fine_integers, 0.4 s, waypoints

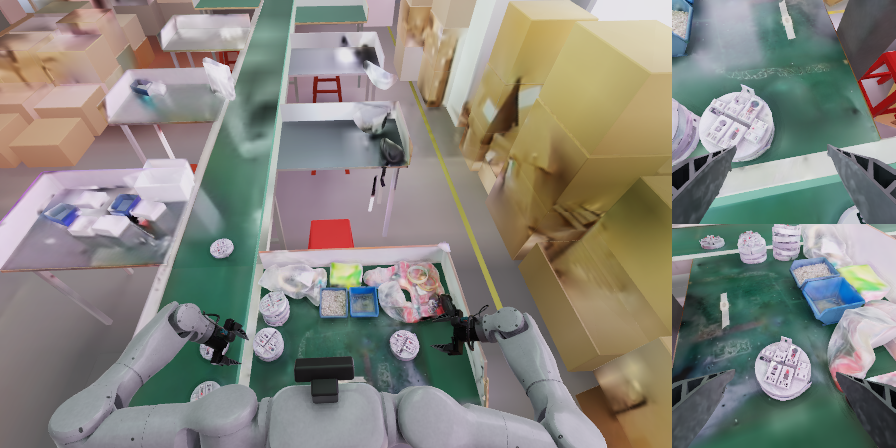R 283 -356 173, 23 71 -67, 95 -31 0, 83. L 265 288 134, -9 -54 -84, -99 17 -1, 77. Camera -113 -18 1223, 64 -2 -76, -4 -100 -1
28257,-35553,17287,-20245,-14734,-8987,8260,26485,28822,13405,17104,-20330,5149,7705

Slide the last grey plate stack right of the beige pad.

28245,-35556,17281,-20244,-14740,-8975,8190,27352,29618,11422,18041,-19208,5793,7662
